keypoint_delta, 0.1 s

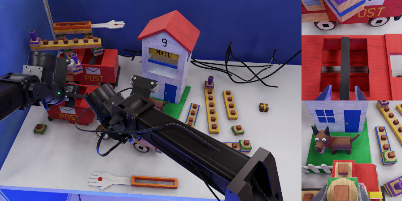R 3 549 462, 29 61 74, 93 -2 -36, 31. L -234 577 546, 9 75 65, 99 0 -13, 26. Camera 701, 2 73 68, 100 -3 0

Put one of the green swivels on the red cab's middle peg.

R500502499525500491468501513 L500500500495500501504500499
